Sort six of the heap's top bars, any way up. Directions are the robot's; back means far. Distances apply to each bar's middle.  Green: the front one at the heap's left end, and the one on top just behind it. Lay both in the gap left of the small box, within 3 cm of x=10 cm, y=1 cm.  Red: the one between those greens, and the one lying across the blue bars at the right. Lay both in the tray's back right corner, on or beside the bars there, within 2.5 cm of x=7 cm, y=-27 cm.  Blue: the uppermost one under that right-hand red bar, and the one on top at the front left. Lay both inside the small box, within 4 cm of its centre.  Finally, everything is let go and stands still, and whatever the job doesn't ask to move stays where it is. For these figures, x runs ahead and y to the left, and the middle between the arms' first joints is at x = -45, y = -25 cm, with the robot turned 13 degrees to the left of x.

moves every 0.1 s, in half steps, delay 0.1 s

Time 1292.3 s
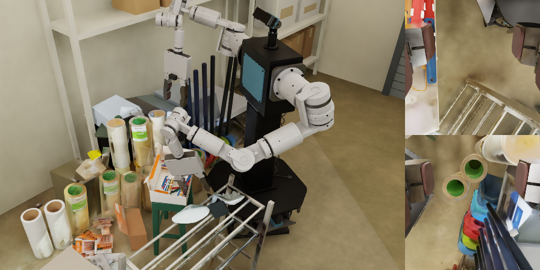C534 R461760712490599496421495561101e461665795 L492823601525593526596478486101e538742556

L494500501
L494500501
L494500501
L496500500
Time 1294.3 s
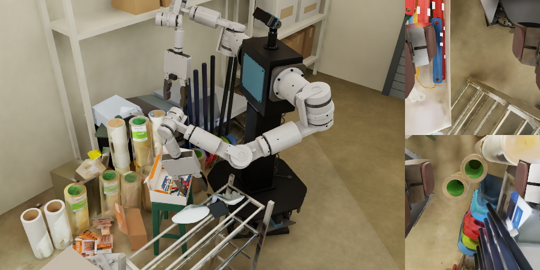C534 R461760712490599496421495561101e461665795 L489823601525593525597477487101e536739557

hold
hold
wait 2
L498500501
L497500504
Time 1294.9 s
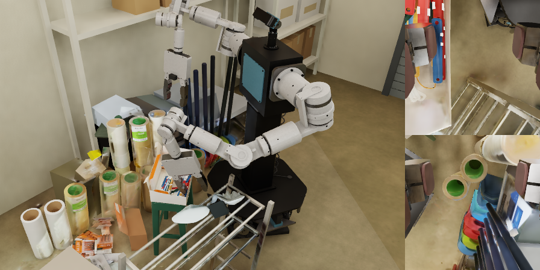C534 R461760712490599496421495561101e461665795 L489823601525593525597477487101e536739557

hold
L496500502
L496500502
L495500503
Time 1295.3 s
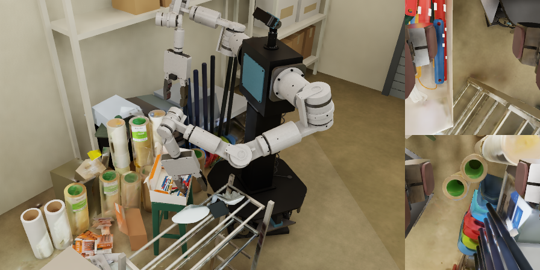C534 R461760712490599496421495561101e461665795 L488823601525593525596477487100e536739557

L495500504
L497500504
L497500504
hold
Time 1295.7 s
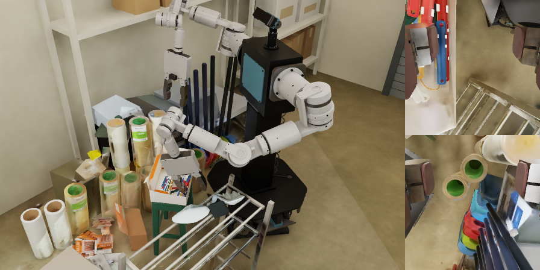C534 R461760712490599496421495561101e461665795 L487823601525593525597477487100e535738558

hold
L498500501
hold
L500500500
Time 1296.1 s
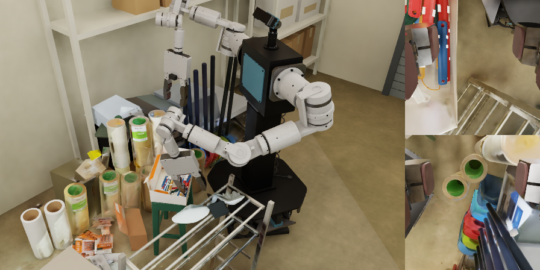C534 R461760712490599496421495561101e461665795 L487823601525593525597477487099e535738558

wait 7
L500492500
L500486500
L504490509
L508494516
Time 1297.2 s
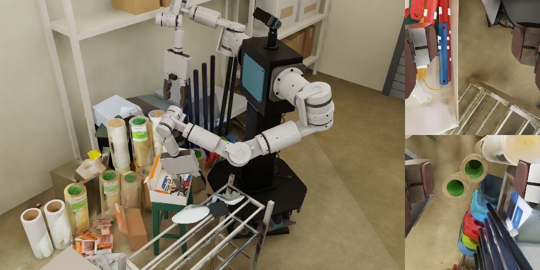C534 R461760712490599496421495561101e461665795 L487822602525594525597478486101e535738558

L508494518
L508496516
L508498516
L507498514
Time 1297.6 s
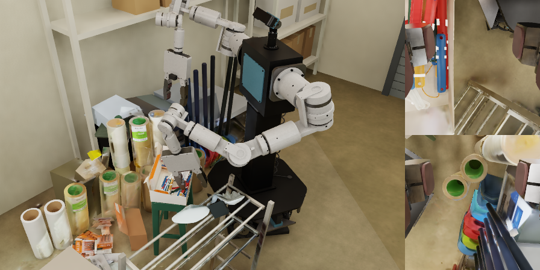C534 R461760712490599496421495561101e461665795 L488821605525593525597478487101e535739559

L506496513
L505496511
L504498509
L504498509
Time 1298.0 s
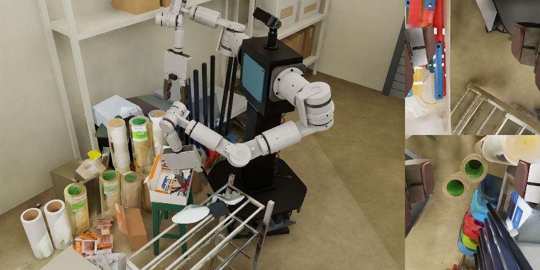C534 R461760712490599496421495561101e461665795 L489820608525593525597478487100e536739560

L505498506
L503500507e502502490
L503502507e502502490
L504502503
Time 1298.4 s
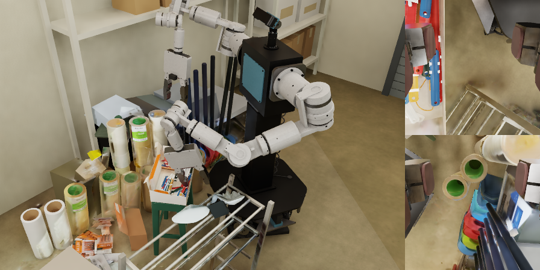C534 R461760712490599496421495561101e461665795 L491820610526593526596477486101e536740560

L504502503
L503502505
L503502505
L502502504
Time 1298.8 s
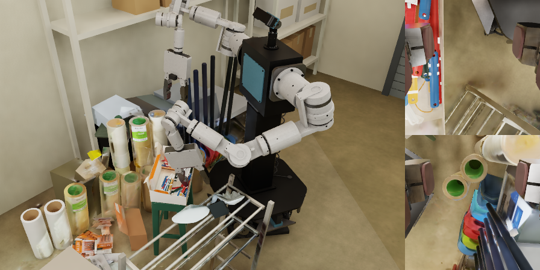C534 R461760712490599496421495561101e461665795 L491820610525593525596478486101e536740560

L502500504
L503500505
L504502505
L504502503
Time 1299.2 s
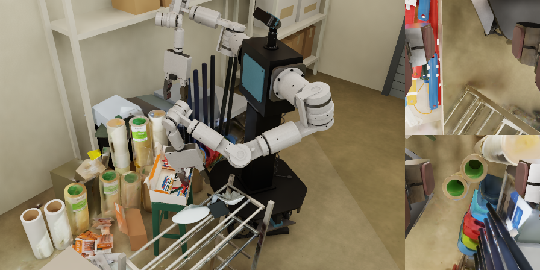C534 R461760712490599496421495561101e461665795 L492821611525593525597478486100e536740560

L502502504
L502500504
L504502505
L503502505
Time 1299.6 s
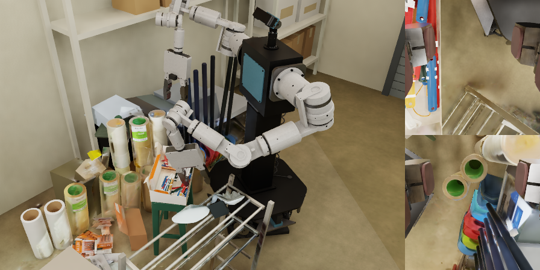C534 R461760712490599496421495561101e461665795 L492821611525593525597478486101e537741560

Le502500490
Le501498488
hold
hold
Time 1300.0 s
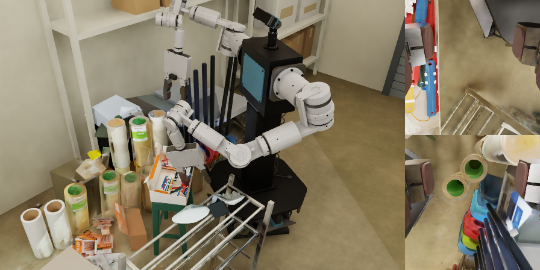C534 R461760712490599496421495561101e461665795 L493821613525593526596478486102e537741560

hold
hold
hold
hold
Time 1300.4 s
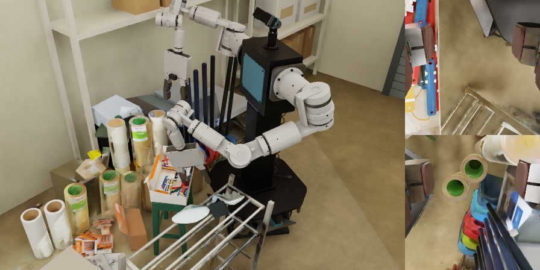C534 R461760712490599496421495561101e461665795 L493821613525593525596478486100e537741560

hold
hold
hold
hold
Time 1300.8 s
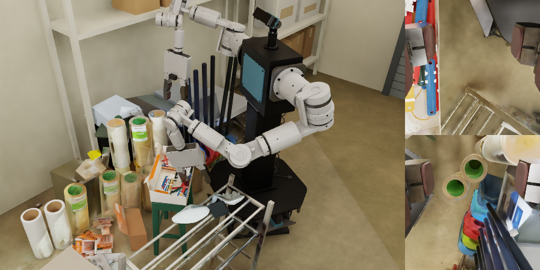C534 R461760712490599496421495561101e461665795 L493821613525593525596478486100e537741560

hold
hold
hold
hold
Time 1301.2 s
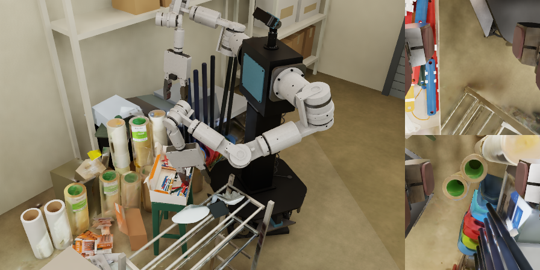C534 R461760712490599496421495561101e461665795 L493821613525593525596478486101e537741560

hold
hold
hold
hold
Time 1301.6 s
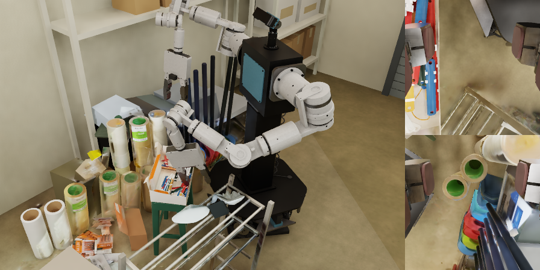C534 R461760712490599496421495561101e461665795 L493821613525593525596478486100e537741560

hold
hold
hold
hold
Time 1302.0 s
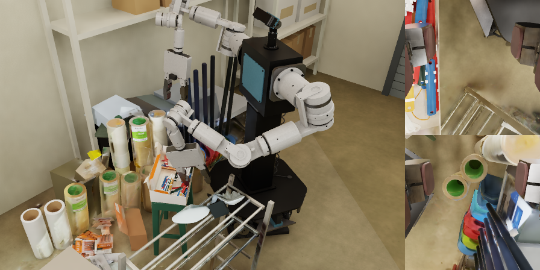C534 R461760712490599496421495561101e461665795 L493821613525593525596478486100e537741560

hold
hold
hold
hold
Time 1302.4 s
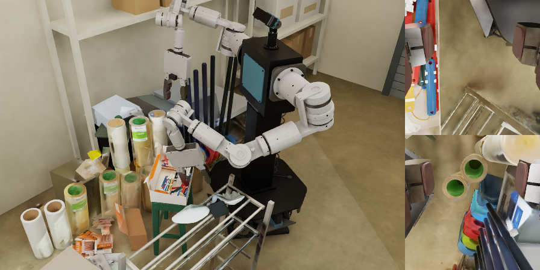C534 R461760712490599496421495561101e461665795 L493821613525593525596478486102e537741560

hold
hold
hold
hold
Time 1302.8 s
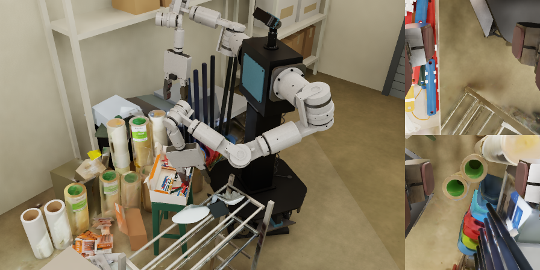C534 R461760712490599496421495561101e461665795 L493821613525593525596478486100e537741560

hold
hold
hold
hold
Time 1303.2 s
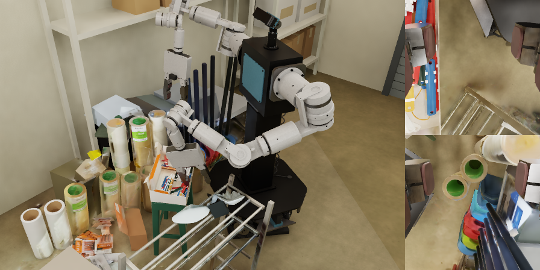C534 R461760712490599496421495561101e461665795 L493821613525593525596478486101e537741560

hold
hold
hold
hold
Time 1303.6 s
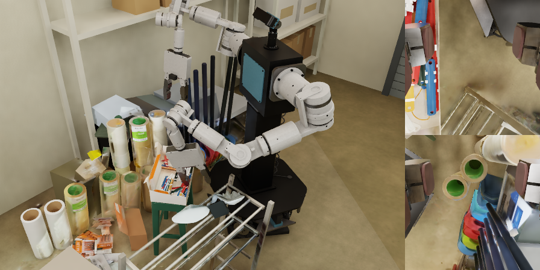C534 R461760712490599496421495561101e461665795 L493821613525593525596478486101e537741560

hold
hold
hold
hold
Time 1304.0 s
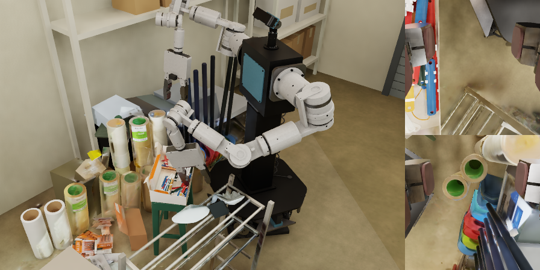C534 R461760712490599496421495561101e461665795 L493821613525593525596478486100e537741560

L499500498
L500502496
L500502496
L500502496
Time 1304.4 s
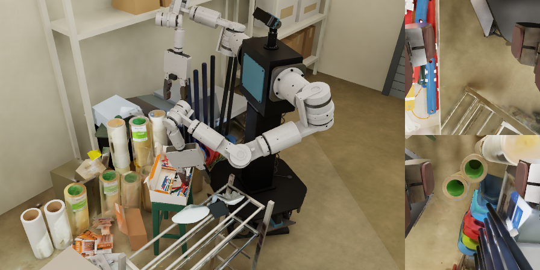C534 R461760712490599496421495561101e461665795 L493821612525593525597478487101e537741559

L500502496
L500504496
L500504496
L500504496
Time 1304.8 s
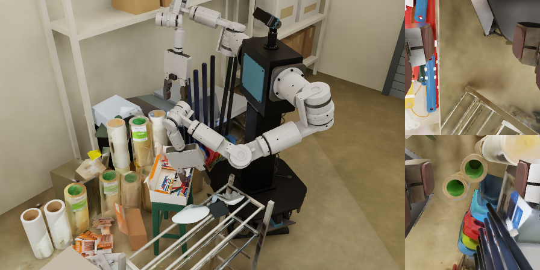C534 R461760712490599496421495561101e461665795 L493822611525593525597478487101e537741559

L500502496
hold
L501504497
L502506499
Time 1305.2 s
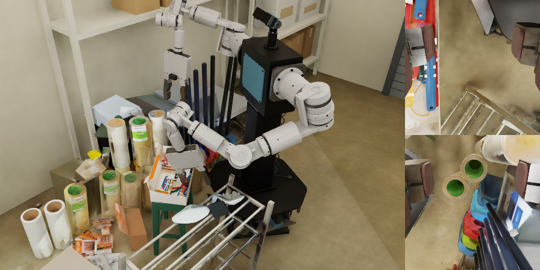C534 R461760712490599496421495561101e461665795 L493822611525593525597478487100e537741559

L500506500
L500504500
L500504500
L500506500
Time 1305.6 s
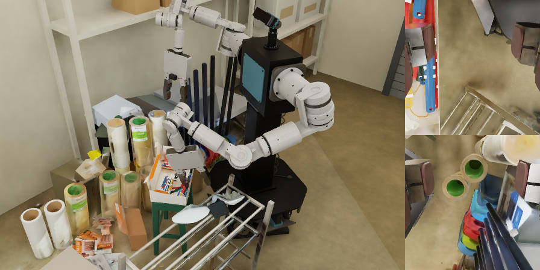C534 R461760712490599496421495561101e461665795 L493823611525593525597478486101e537741558

L500506500
hold
L499502498e502500490
L501504497e502500490
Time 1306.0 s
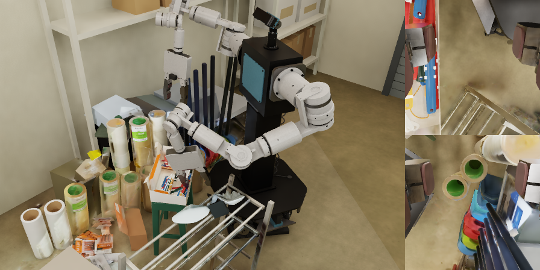C534 R461760712490599496421495561101e461665795 L492823611525593525597478486100e537742558

L500500500
L500500500
L501500497
L501498497
L500496500
L500496500
L502496499
hold
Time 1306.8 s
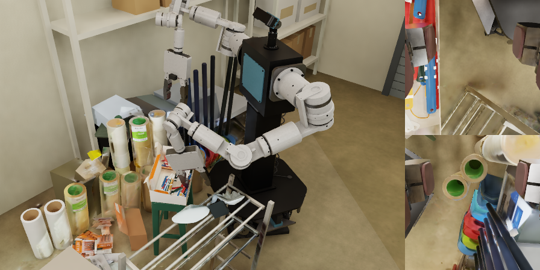C534 R461760712490599496421495561101e461665795 L492823611525593525597478486101e537741558

hold
L499500498
L498500496
L499500494
L499502494
L498502492
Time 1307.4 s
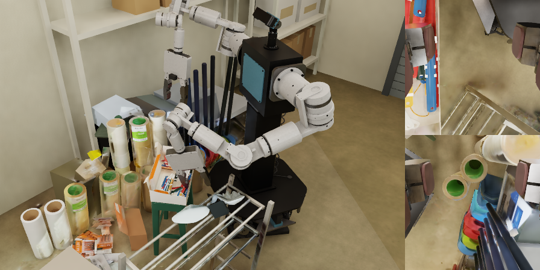C534 R461760712490599496421495561101e461665795 L492823610525593525597478486101e537741557

L498500492
L499500494
L497502495
L498502496
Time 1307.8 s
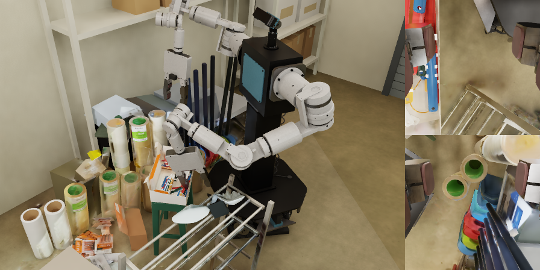C534 R461760712490599496421495561101e461665795 L492823609525593525597478486101e537741556

L500500496
L499500494
L499500494
L499500494
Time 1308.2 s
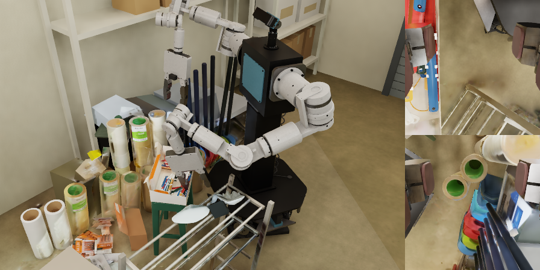C534 R461760712490599496421495561101e461665795 L492823608525593526597478486101e537741556

L497500495
L498500496
L500500496
L500502496
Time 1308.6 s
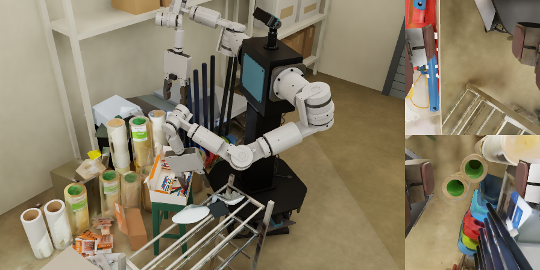C534 R461760712490599496421495561101e461665795 L492823607525593526597478486101e537741556

L500502496
L498500496
hold
hold
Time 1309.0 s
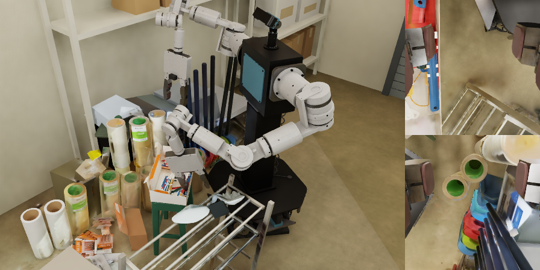C534 R461760712490599496421495561101e461665795 L492823606525593526597478486101e538741555

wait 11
L500500496
L500500496
L500500496
hold
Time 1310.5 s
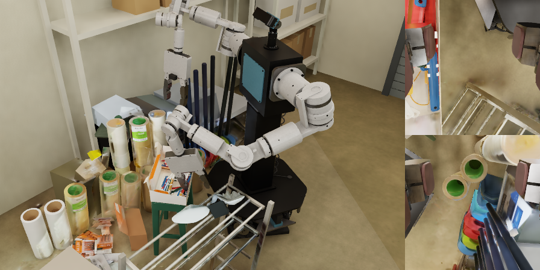C534 R461760712490599496421495561101e461665795 L492824606525593526597478486101e538741555

L500500496
L499500494
L500500496
L498500496
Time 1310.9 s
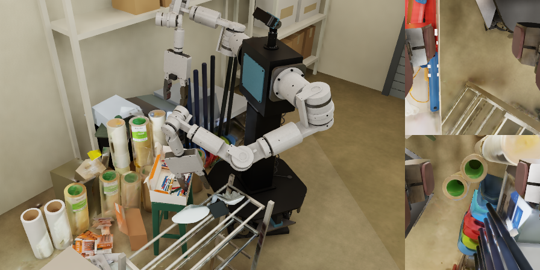C534 R461760712490599496421495561101e461665795 L491824605525593526597478486101e538741554

L498502496
L501502497
L502502499
L501502502
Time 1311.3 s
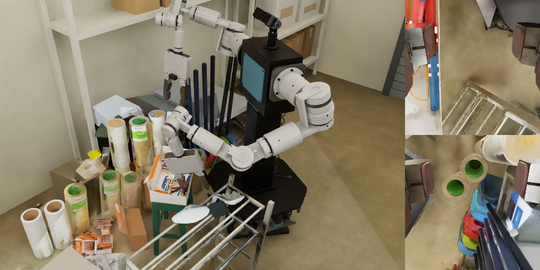C534 R461760712490599496421495561101e461665795 L491824604525593526597478486101e538741554

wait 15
L502500499
hold
L502500499
hold
L501500497
hold
hold
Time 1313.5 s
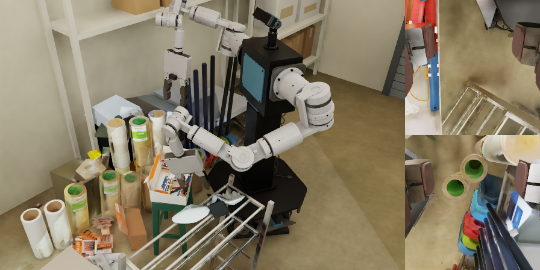C534 R461760712490599496421495561101e461665795 L491824604525593526597478486101e538741554

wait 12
L500498500
hold
L497496499
L497494499
L498496501
hold
hold
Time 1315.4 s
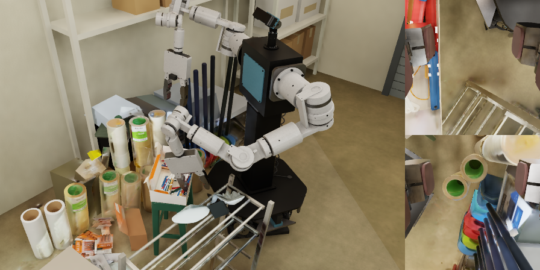C534 R461760712490599496421495561101e461665795 L491823604525593526597478486101e538740554

hold
L500498500
L497496499
L497496499
L497496499
L497496499
L496496500
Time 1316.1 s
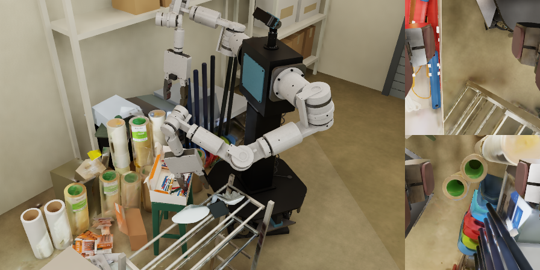C534 R461760712490599496421495561101e461665795 L491822604525593526597478486101e537740554

L496496500
L496498500
L496498500
L495496498
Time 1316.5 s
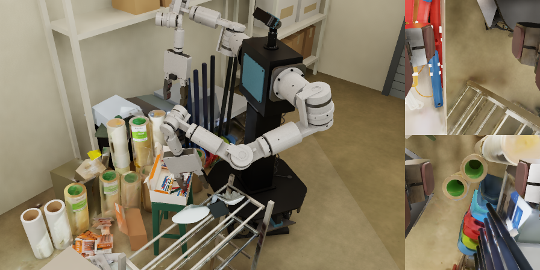C534 R461760712490599496421495561101e461665795 L490822604525593526597478486101e537739554

hold
hold
L497500499
L495498498
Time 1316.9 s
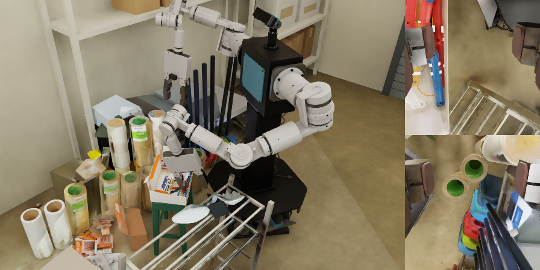C534 R461760712490599496421495561101e461665795 L489821604525593526597478486101e536738554

L496498500
L496498500
L496500500
L495500498
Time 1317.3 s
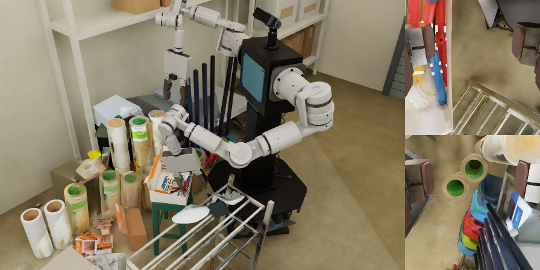C534 R461760712490599496421495561101e461665795 L488821604525593526597478486101e535737555

L497498499
L496498500
L496500500
L495500498
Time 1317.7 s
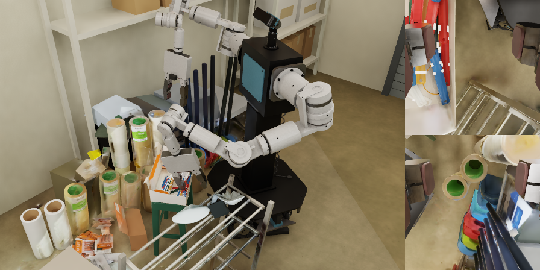C534 R461760712490599496421495561101e461665795 L487821604525593526597478486101e535736555

L495500498
L495500498
L496500500
L497500499
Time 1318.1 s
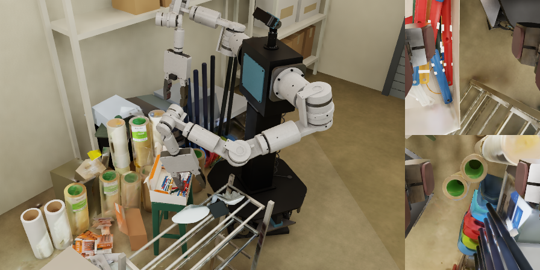C534 R461760712490599496421495561101e461665795 L486821604525593526597478486101e534736555

L497502499
L498504501
hold
hold
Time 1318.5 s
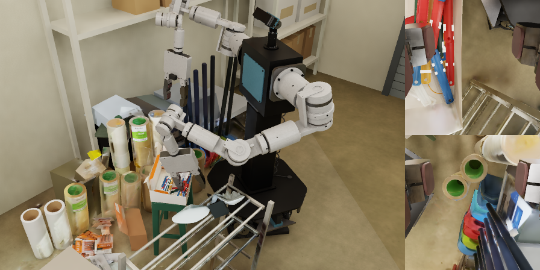C534 R461760712490599496421495561101e461665795 L486821604525593526597478486101e534735556

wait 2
L499502498
L499504498
L502504499
L501502502
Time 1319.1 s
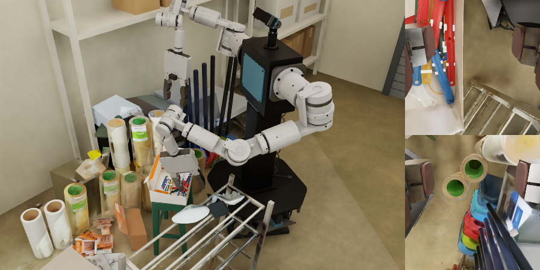C534 R461760712490599496421495561101e461665795 L486822604525593526597479486101e534735556

L499502503
L500502504
hold
L502500504
